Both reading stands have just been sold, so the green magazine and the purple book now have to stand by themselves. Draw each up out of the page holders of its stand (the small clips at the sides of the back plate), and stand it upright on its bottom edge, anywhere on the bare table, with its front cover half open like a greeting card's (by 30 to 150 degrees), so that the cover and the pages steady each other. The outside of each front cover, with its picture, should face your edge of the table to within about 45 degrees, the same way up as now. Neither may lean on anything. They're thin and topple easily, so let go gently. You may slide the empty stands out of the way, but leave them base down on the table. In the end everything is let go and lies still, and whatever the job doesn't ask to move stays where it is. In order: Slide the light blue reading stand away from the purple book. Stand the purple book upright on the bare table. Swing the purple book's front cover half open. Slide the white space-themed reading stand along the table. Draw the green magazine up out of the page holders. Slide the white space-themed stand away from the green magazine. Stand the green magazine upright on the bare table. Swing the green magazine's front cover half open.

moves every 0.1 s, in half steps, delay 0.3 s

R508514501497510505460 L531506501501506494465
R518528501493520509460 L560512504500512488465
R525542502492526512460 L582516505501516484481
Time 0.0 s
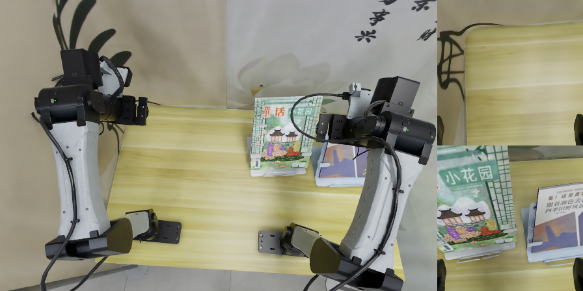C567 R578643323505588548599500490098 L441642335505588548600499491098

R529548501488532514473 L592512503505516479500
R529550501490534514482 L594508503506516477500
R529546501490534514495 L594504503506516477500
R530548497490536512500 L594502505506516475500
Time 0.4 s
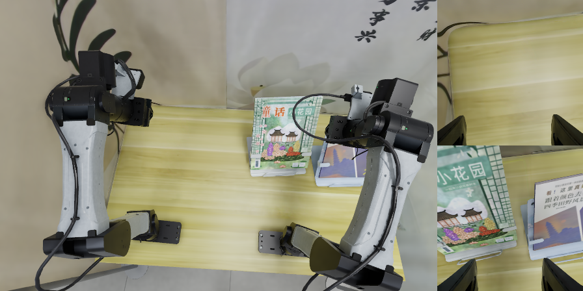C567 R580647323505589545598503482044 L450645335511589545599496483064

R530546497490536512500 L596504504506514475500
R528548495490536512500 L596504504506514475500
R529548493490536512500 L598502504506514473500
R529548491490538512500 L596500504506514473500
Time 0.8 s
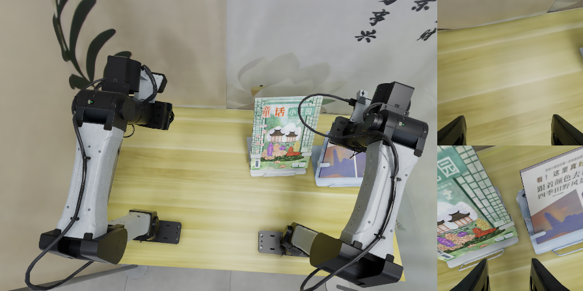C567 R583654323505592539594509467033 L464648335523587543596487473064

R529548489490538512500 L596500504506514473500
R526550488490538512500 L598502504506516473500
R524550486490536512500 L600502504504516473500
R524550486489536510500 L598504504504516473500
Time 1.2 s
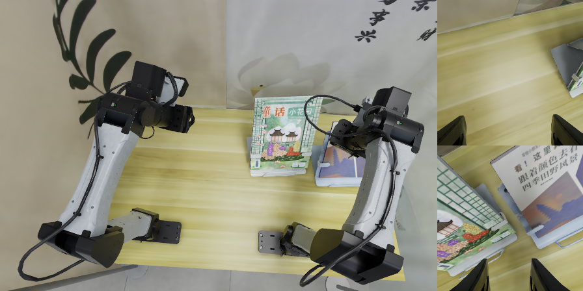C567 R587661322506594534587512451033 L478651334535584541591479465064

R524550484487536510500 L600504504502516475500
R523550482487538510500 L602510503502516475500
R523550478487538510500 L602508503502516475500
R522550476487538510500 L602508501502516473500
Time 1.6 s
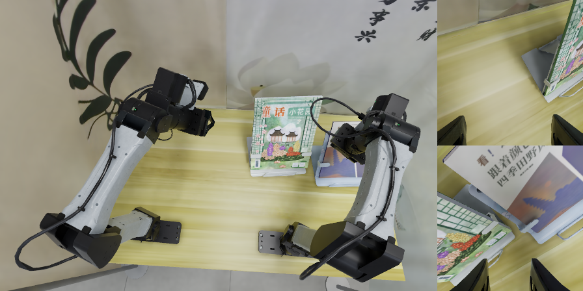C567 R591668320506596529576514437033 L492653333547580538585470456064

R520550474487538508500 L602506501502516473500
R520548474487538508500 L601504499502516473500
R517550471487538508500 L603504499502518473500
R517550469487538508500 L603504497502518473500
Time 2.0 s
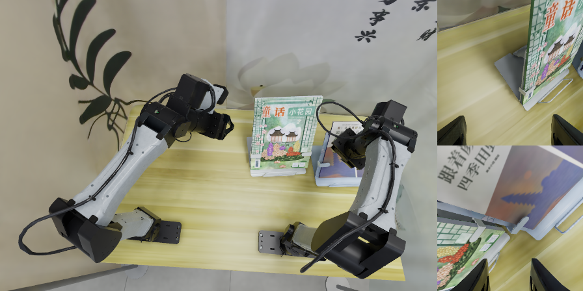C567 R594675318505597523563514424033 L507656332557575533578463449064

R515550469487536508500 L603504495502518473500
R515548467485536509500 L602504493502518473500
R513548467485538509500 L602504491504518473500
R512548464485538509500 L602504491504518473500
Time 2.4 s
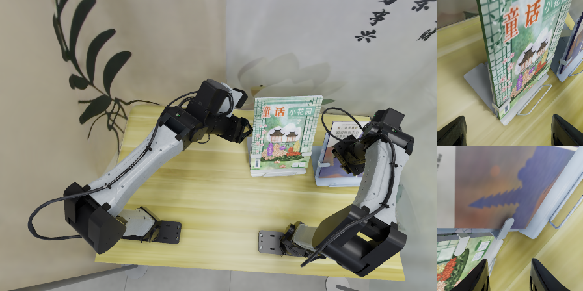C567 R596682314505598517549513414033 L521659331566569527569456443064

R508548462485538509500 L602504489503518471500
R508548460485538509500 L601504487501518471500
R508548460485538509500 L601504485501518471500
R505548457483538507500 L601502483503520471500
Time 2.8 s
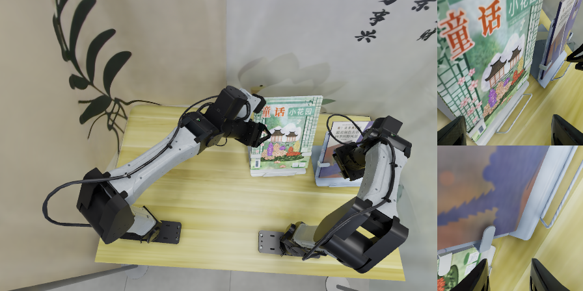C567 R599689311503599512533511406033 L535663329575563521560450437064

R503546455483538507500 L600502481503520471500
R501544455483536507500 L598502482503520471500
R500532465487526506500 L600502479503520471500
R500520476488518504500 L600496479505518469500
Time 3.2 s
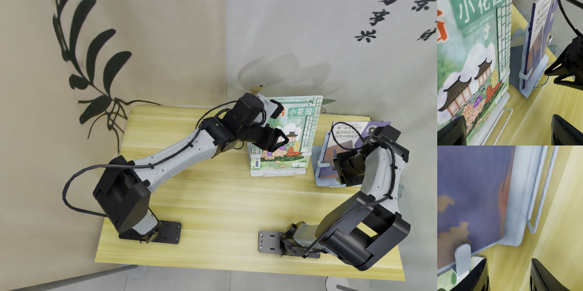C567 R600696306501600507515507401033 L549666327582555515549445433064

R499510484492510501500 L596488480505518469500
R497506484492506501500 L575474488505514471500
R495506483490504502500 L565466491508512472500
R495508481490504504500 L558464492508512472500
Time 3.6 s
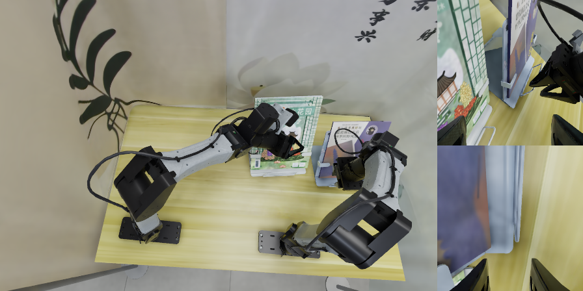C567 R601700304500600504504504400033 L563673323587548507539441430064

R493506481490502504500 L559468490506512475500
R493506483492502503500 L553476489505512479500
R494502487494500503500 L545478491503510481500
R497502492 L539476491503508483500
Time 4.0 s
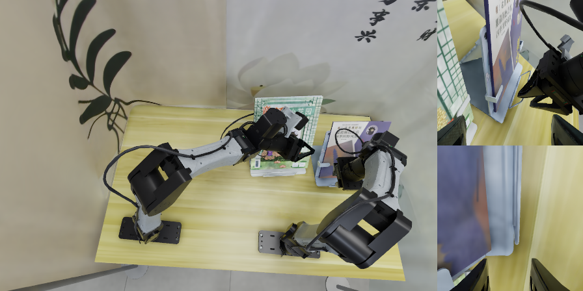C567 R601700303500600504502504400033 L571673322591540504531438427064

L535476490503508483500
L535478490504508485500
L533480490504508485500
L533482492504508487500
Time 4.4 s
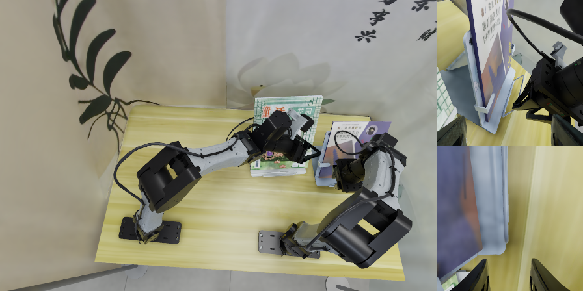C567 R600701301499600501501501400033 L575674320593536502526437427064

L525482494504508487500
L521480494502508489500
L515480495502506489500
L515480495503506491500
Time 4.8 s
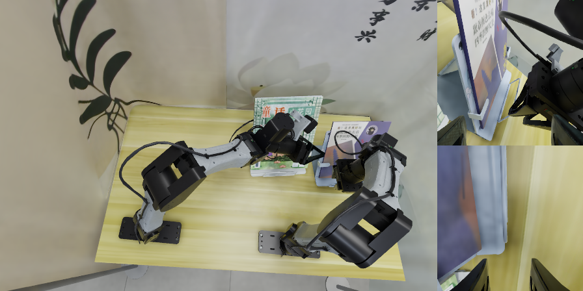C567 R600701301499600500501500400033 L578674320594534500523437426064

L515482495503506491500
L513484496503506493500
L512486496503504493500
L508490497
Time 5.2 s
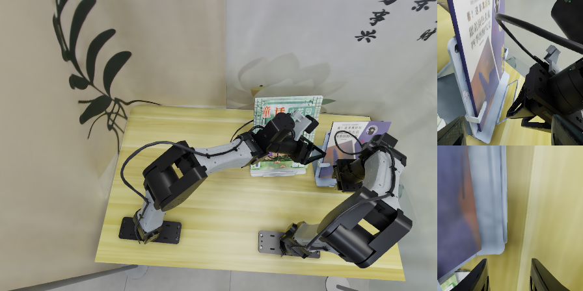C567 R600701301499600500501500400033 L579673320595532500521437426064

L504496497
hold
hold
hold
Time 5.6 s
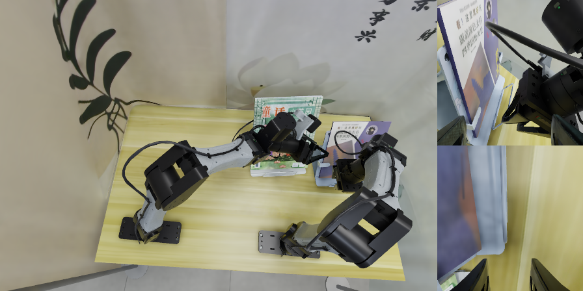C567 R600701301499600500501500400033 L580671319595530498518437424064

R500516502
R498528502
R498536502
R503532506
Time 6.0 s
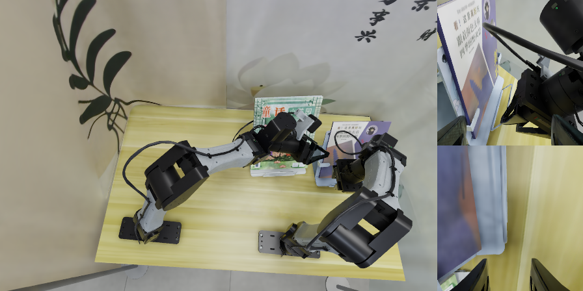C567 R600701301499600500501500400033 L580671319596529498518437424064

R506524509
R506520511505500495500
R506520509
R505520507
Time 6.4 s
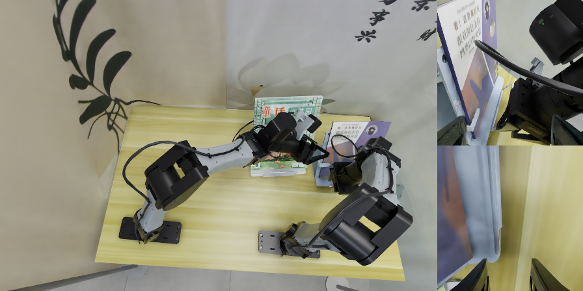C567 R599706300497600499501499400033 L580671319596529498518437424064

R505520507
R503514508
R503508508
R503504508
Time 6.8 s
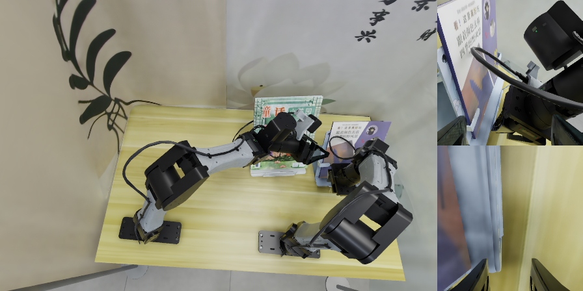C567 R599709300498600500501500400033 L580671319596529498518437424064

R503502508
R503502506
hold
hold
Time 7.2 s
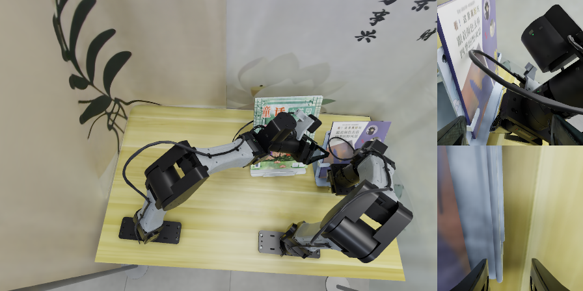C567 R600710301499600500501500400033 L580671319596529498518437424064

hold
hold
R500500498498500500467
R500500498498500500467
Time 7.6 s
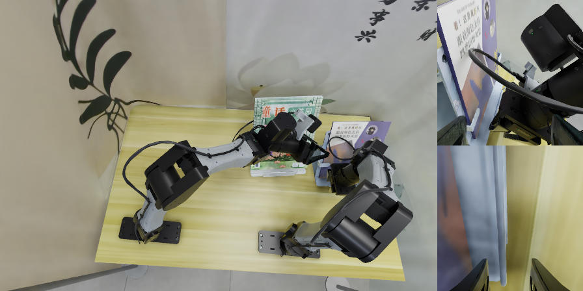C567 R600711301499600501501501400033 L580671319596529498518437424064

R500500498500500500487
R499498496
R497498496
R497498496
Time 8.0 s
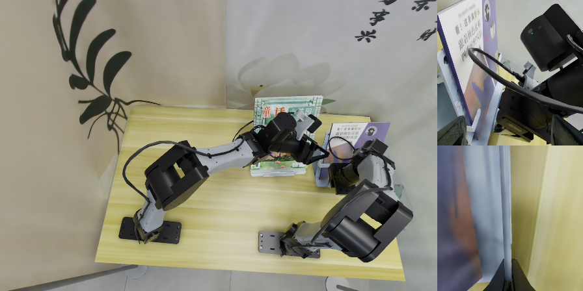C567 R600711302500600501501502400003 L580671319596529498518437424064

R497498496
R499498496
R503492483498496500498
R507484470498494500498
R513484453498486500498
R518486438498484500498
R519488432500480500498 L510504500
R518488436500478500498 L516504499
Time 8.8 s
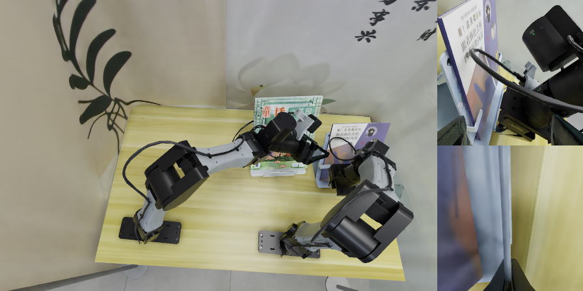C567 R601711300499600501503501400003 L580671319596529498518437424064

R516490447500478500498 L520504499
R514494461502478500498 L522500498
R511498470502482500498 L520496499
R508500476502484500498 L516494501
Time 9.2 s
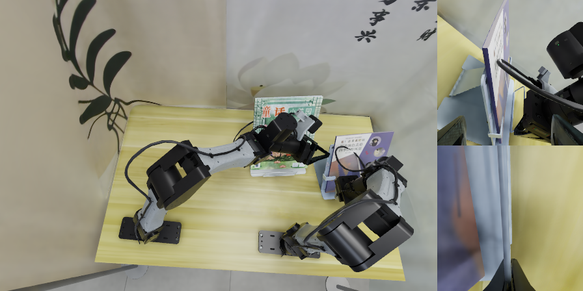C567 R605710290499600500509500400003 L582673319595530498518437424064

R507502481502486500498 L514496500
R507502483502488498498 L512496500
R504500487502492498498 L514498500
R503500491502494498498 L518498501
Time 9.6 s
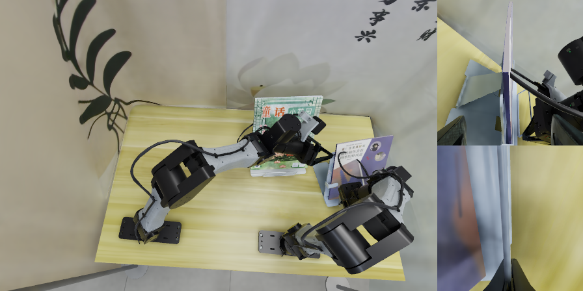C567 R606710285498600500516500401003 L584673319595530497517437424064

R501498496 L520500501
R502498498 L514498500
R502498498 L508498499
R502498498 L504496499
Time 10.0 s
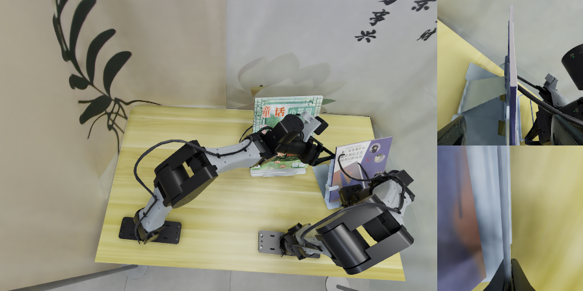C567 R607711283498600500518501402003 L586674319596529498517438424064

L504494501
L504494501
R502498502 L504494501
R502498502 L502496500
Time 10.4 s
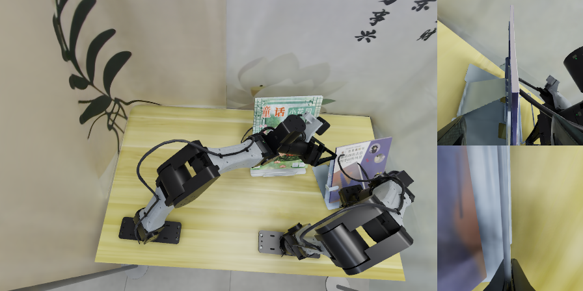C567 R607711283498600501519501402003 L587674319596529498517438424064

R502498502
R505498503
R505498503
R503498504
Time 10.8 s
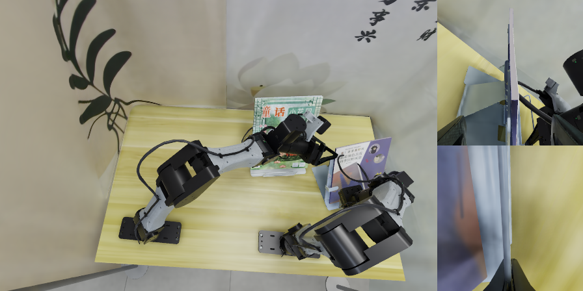C567 R607711282498600501520501402003 L588673319596529498517437424064

R503498504
R503498504
R502498502 L518500497498498498495
R503498504 L534498494494498499495
R502498502 L530498495496498499494
R502498502 L530502495496498501494
R504498501 L524506500496498501494
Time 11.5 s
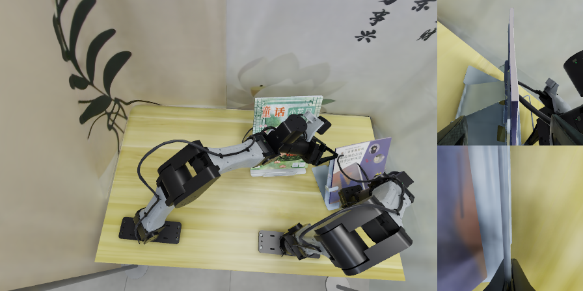C567 R607711282498600501520501402003 L589673319596529498518437425061

R503498504 L527508504496496501494
R503498504 L519508503498498500494
R502498502 L514510502498498502494
R504498501 L514506502500498500494
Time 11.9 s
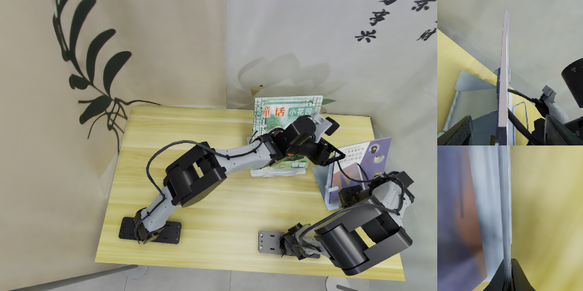C567 R607711282498600501520501402003 L594673318596528498517435426053

R504498501 L517504503500498500494
R502498502 L518506501500500500494
R502498502 L518506501500500500494
R502498502 L514508502500500500494
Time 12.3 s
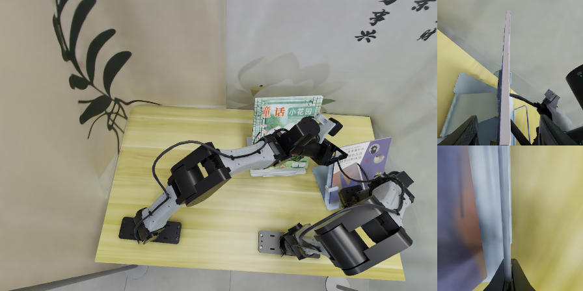C567 R607711282498600501520501402003 L597674318596529498518435426045

R502498502 L508506501498500502494
R502498502 L502504502498500502494
R502498502 L500502500500500500494
L500502500500500500494
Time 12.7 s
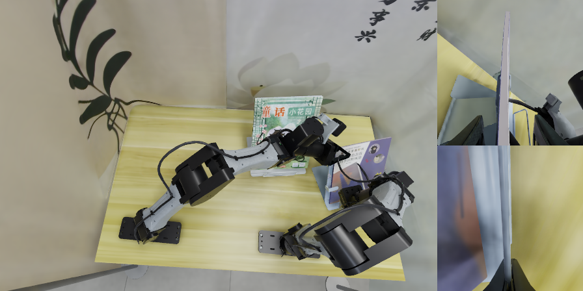C567 R607711282498600501520501402003 L600675318596528498518435426037

R502498502 L500502500500500500494
R502498502 L500502500500500500494
L500502500500500500494
L500502500500500500494
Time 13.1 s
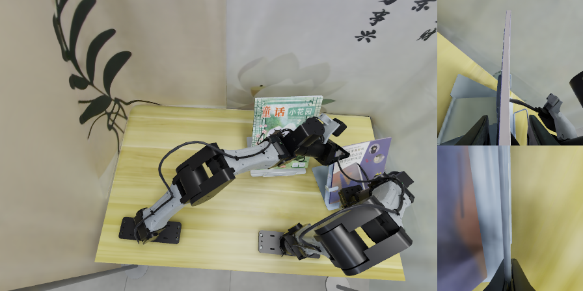C567 R607711282498600501520501402003 L600675318596529498518435427029

L500502500500500500494
L500502500500500500494
L500502500500500500494
L500502500500500500494
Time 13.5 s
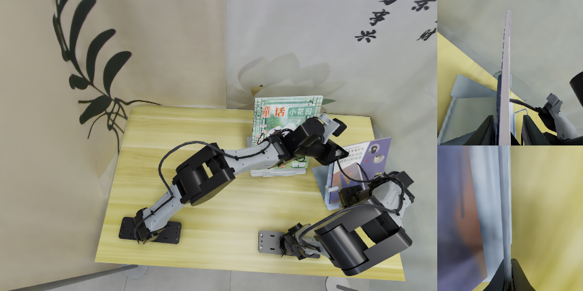C567 R607711282499600501520501402003 L600675318596529498518434427021

L500500500500500500494
L500500500500500500495
L500500500500500500495
L500500500500500500495
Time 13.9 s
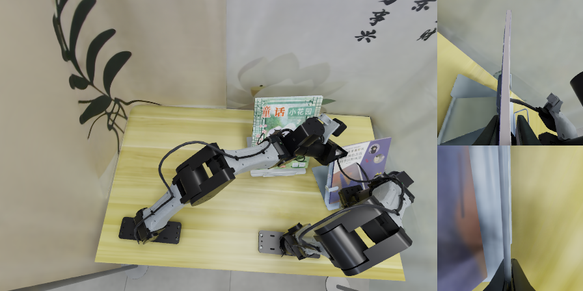C567 R607711282499600501520501402003 L600675318596529498518434427013

L500498500500500500495
L500498500500500500495
L500498500500500500495
L500498500500500500495
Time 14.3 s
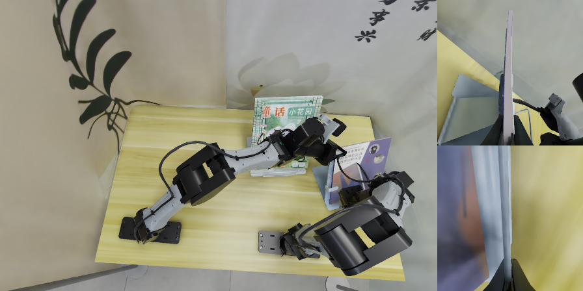C567 R607711282499600501520501402003 L600676318596529499519435427006

L500496500500500500507
L497484509502500500490
L495474519502500500495
L493454532
L490436540504500499495
L487416555
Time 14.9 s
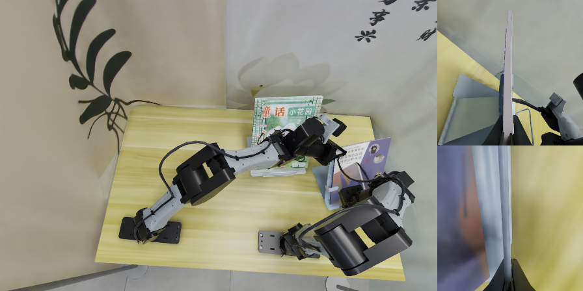C567 R607711282499600501520501402003 L600676318596530499519435426005

L483400568503500493495
L482388574505500491495
L480386574505500491495
R498504498 L484418549503502493495
